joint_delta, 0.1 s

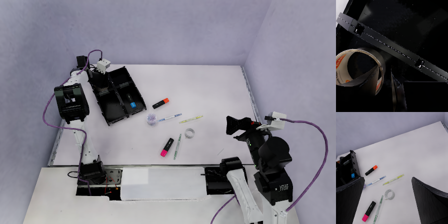R joints 9 11 55 -49 6 23, 136 -286 336, 100 4 -9, 1 -93 -38, 82. L joints 10 132 104 -30 29 37, 543 350 51, 55 -38 -75, -56 -83 1, 20. Camera -183 2 942, 51 -3 -86, -2 -100 2

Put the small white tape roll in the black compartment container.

L500492500502503498499
